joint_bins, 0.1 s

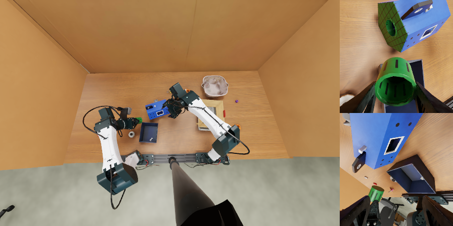R joints 35 102 92 -59 -30 83, 285 52 198, -3 58 -82, -68 -61 -41, 65. L joints 26 68 54 -64 36 28, 237 254 164, 39 -47 -79, -18 -88 44, 43. Camera 19 35 896, 35 -1 -94, -2 -100 0

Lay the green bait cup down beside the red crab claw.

131 129 131 128 134 125 180 134 132 131 127 122 130 0
